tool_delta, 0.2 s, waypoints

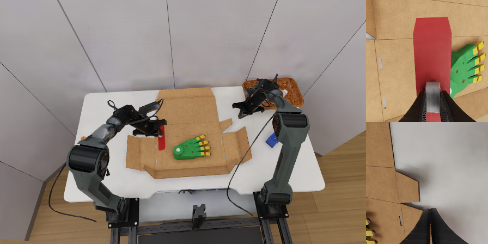R 263 963 564, -34 94 -7, 94 35 6, 0. L -133 904 444, 45 89 8, 89 -45 10, 13. Camera 1051, -2 88 48, 100 2 0

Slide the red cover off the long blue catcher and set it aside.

R498502498499499500500 L516466482510501500487
